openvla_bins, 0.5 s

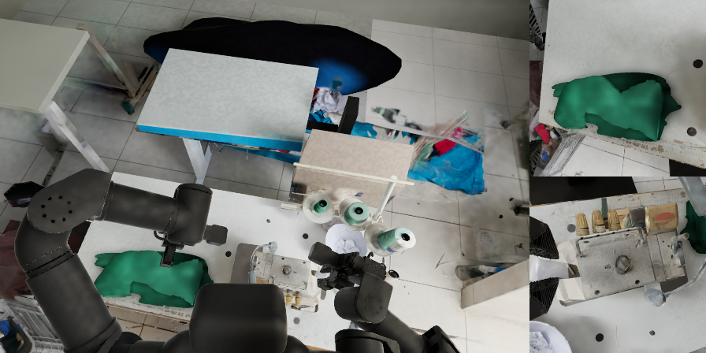R 177 309 1081, -29 33 90, 39 -82 42, 22. L -294 203 1053, -39 38 84, -8 90 -44, 95. Camera 1401, 0 -46 -89

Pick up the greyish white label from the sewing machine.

121 120 129 128 128 128 47 128 128 128 128 128 128 255
